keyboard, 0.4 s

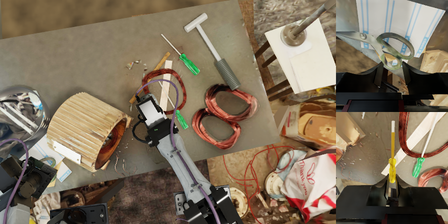R -30 869 51, -12 97 21, 87 0 49, 18. L -441 883 -118, -27 95 17, 55 0 84, 58. Camera 923, 0 99 14, 100 0 0

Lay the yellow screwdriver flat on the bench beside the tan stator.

R> x18 L> x40
